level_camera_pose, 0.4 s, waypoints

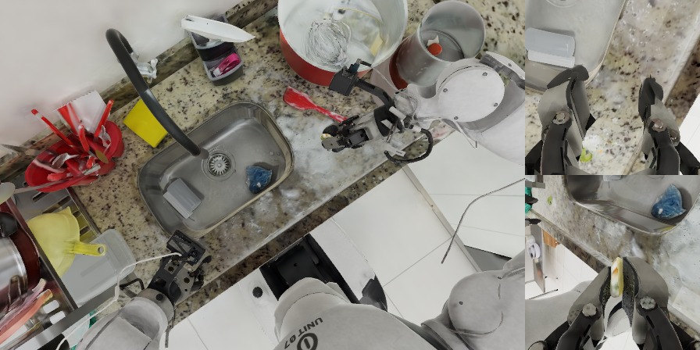R 136 561 101, -74 64 -22, 44 70 57, 8. L -152 634 -147, 28 87 41, 83 0 -56, 42. Camera 937, 0 100 6, 100 0 0
R534640275426564478544570557008 L462658213528587541583500444042

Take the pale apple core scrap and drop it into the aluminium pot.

R564630303430572502553550568002 L443665198516591538596494474041
